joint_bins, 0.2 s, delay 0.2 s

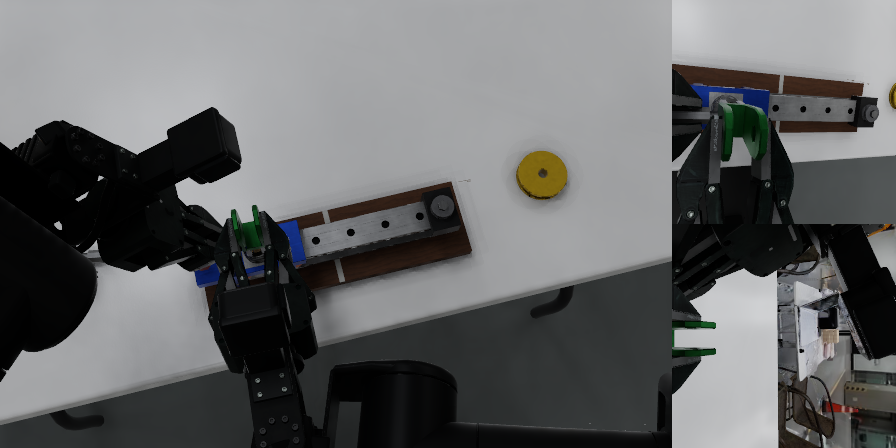R joints -25 -4 80 -80 -38 -5 -72, 405 113 158, 94 2 -33, 3 -100 1, 24. L joints -34 40 -50 -92 -2 36 -70, 413 155 125, -13 -47 -87, -98 -6 18, 14. Camera 212 70 825, 27 -5 -96, -19 -98 0

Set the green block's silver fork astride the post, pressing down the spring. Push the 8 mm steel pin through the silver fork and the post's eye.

128 128 128 128 128 128 128 0 143 139 133 105 124 122 152 0
